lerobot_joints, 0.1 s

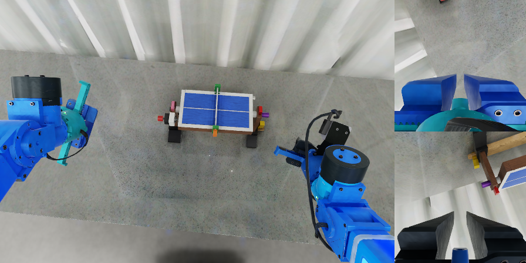R joints 3 77 25 16 2 20, 351 -243 185, 80 -3 -60, 22 94 25, 18. L joints 1 84 58 -31 1 -68, 371 246 235, 54 -1 -84, -79 35 -51, 11. Camera 138 -2 750, 38 2 -92, 4 -100 0
{"right_j1.pos": 2.5, "right_j2.pos": 77.1, "right_j3.pos": 24.5, "right_j4.pos": 16.3, "right_j5.pos": 1.6, "right_j6.pos": 20.4, "right_grip.pos": 22, "left_j1.pos": 1.0, "left_j2.pos": 84.0, "left_j3.pos": 57.9, "left_j4.pos": -30.8, "left_j5.pos": 0.6, "left_j6.pos": -68.3, "left_grip.pos": 13}

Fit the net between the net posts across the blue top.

{"right_j1.pos": 1.4, "right_j2.pos": 77.9, "right_j3.pos": 26.5, "right_j4.pos": 14.6, "right_j5.pos": -0.4, "right_j6.pos": 20.2, "right_grip.pos": 21, "left_j1.pos": 1.0, "left_j2.pos": 84.0, "left_j3.pos": 57.9, "left_j4.pos": -30.8, "left_j5.pos": 0.6, "left_j6.pos": -68.3, "left_grip.pos": 12}
